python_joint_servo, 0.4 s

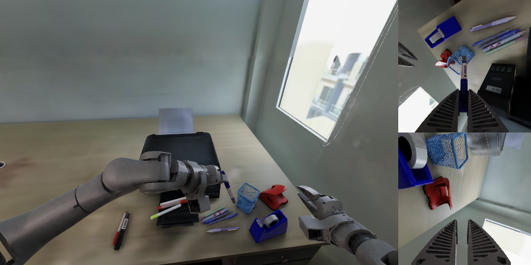R joints -115 -61 15 -140 -51 -39 7, 459 -370 166, 92 -6 -38, 38 21 90, 24. L joints 24 48 43 -135 66 -27 -56, 483 -69 205, 53 -57 -63, 29 82 -50, 17. Base. Camera 46 28 675, 86 -1 -51, -1 -100 0
right.servo_j([-2.012, -1.056, 0.260, -2.437, -0.897, -0.677, 0.113])
right.gripper.move(0.024)
left.servo_j([0.427, 0.836, 0.754, -2.355, 1.159, -0.475, -0.974])
left.gripper.move(0.017)
base.move(0.000, 0.000, 0.000)

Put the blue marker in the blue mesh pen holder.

left.servo_j([-0.067, 0.476, 1.031, -2.028, 1.271, -0.943, -0.949])
left.gripper.move(0.000)
